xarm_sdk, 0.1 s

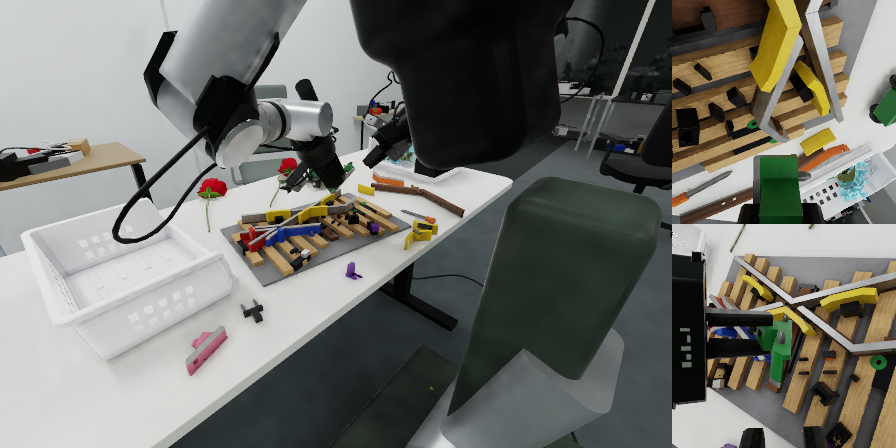R 214 -121 192, 49 53 -69, 22 -84 -50, 22. L 283 -49 149, 23 -59 -77, 90 -17 39, 20. Camera -295 509 447, 62 -62 -48, -70 -71 0
right.set_servo_cartesian([214.0, -121.5, 192.3, -144.3, -31.9, -6.0])
right.set_gripper_position(206)
left.set_servo_cartesian([283.2, -49.1, 149.3, 153.0, 29.8, 65.0])
left.set_gripper_position(186)

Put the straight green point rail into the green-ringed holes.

right.set_servo_cartesian([209.4, -121.1, 193.7, -146.2, -33.8, -5.5])
right.set_gripper_position(207)
left.set_servo_cartesian([285.7, -50.8, 151.9, 159.7, 34.8, 73.7])
left.set_gripper_position(84)
